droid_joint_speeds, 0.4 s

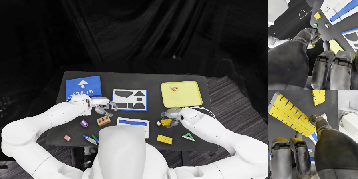R joints 120 -71 -59 111 -92 6 6, 333 -244 102, -25 16 -95, -93 -32 20, 39, tips -47 -73 200, -46 -121 200, -22 -77 99, -3 -78 93, 16 -85 82. L joints 114 -52 -51 99 -55 5 26, 380 101 182, -45 -58 -68, 88 -42 -22, 26, tips -47 75 197, -49 109 196, -28 75 100, -8 77 94, 9 86 86. Camera 78 -28 1154, 43 -1 -90, -1 -100 0

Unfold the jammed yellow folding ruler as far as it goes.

[-0.02, 0.08, 0.09, -0.13, 0.33, 0.11, 0.29, 0.72, 0.000, 0.000, 0.000, 0.000, 0.000, 0.000, 0.000, 0.000, 0.000, 0.000, 0.000, 0.000, 0.000, 0.000, 0.000, -0.22, 0.08, 0.15, -0.13, 0.19, 0.11, 0.20, 0.72, 0.000, 0.000, 0.000, 0.000, 0.000, 0.000, 0.000, 0.000, 0.000, 0.000, 0.000, 0.000, 0.000, 0.000, 0.000]
